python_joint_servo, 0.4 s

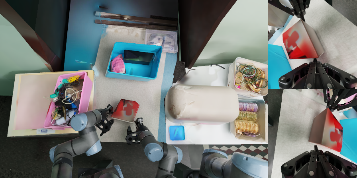R joints -15 -98 -144 -4 66 -26, 348 50 60, 49 25 -83, 86 2 51, 0. L joints -68 -84 -146 -34 65 -209, 405 202 65, 26 -35 -90, -70 58 -43, 0. Camera 273 63 1207, 23 0 -97, 1 -100 0
right.servo_j([-0.266, -1.709, -2.517, -0.068, 1.149, -0.450])
right.gripper.move(0.000)
left.servo_j([-1.189, -1.459, -2.540, -0.588, 1.131, -3.644])
left.gripper.move(0.000)

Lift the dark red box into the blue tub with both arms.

right.servo_j([-0.269, -1.722, -2.504, -0.064, 1.150, -0.453])
left.servo_j([-1.202, -1.461, -2.545, -0.577, 1.133, -3.657])
